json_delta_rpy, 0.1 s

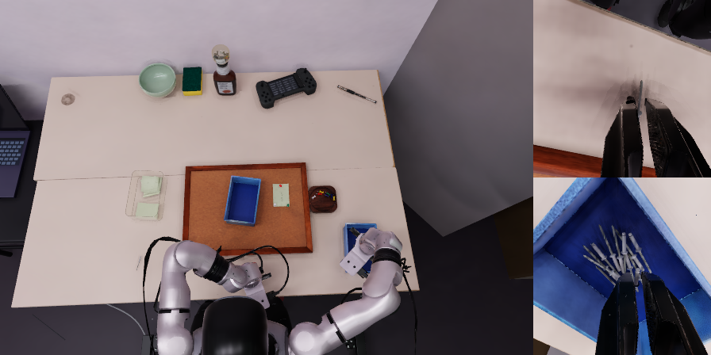R 239 -333 45, 0 1 -100, 69 72 1, 7. L 163 -10 16, -1 2 -100, -35 93 2, 6. Camera 67 -46 1130, 35 -2 -94, -3 -100 1

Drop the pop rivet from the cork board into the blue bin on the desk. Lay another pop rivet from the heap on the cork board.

{"right": {"position": {"x": 0.0, "y": 1.0, "z": 8.2}, "rotation": {"roll": 0.0, "pitch": 0.0, "yaw": 2.0}, "grip": 0.19}, "left": {"position": {"x": 0.6, "y": 2.0, "z": 5.2}, "rotation": {"roll": 0.0, "pitch": 0.2, "yaw": -0.7}, "grip": 0.16}}
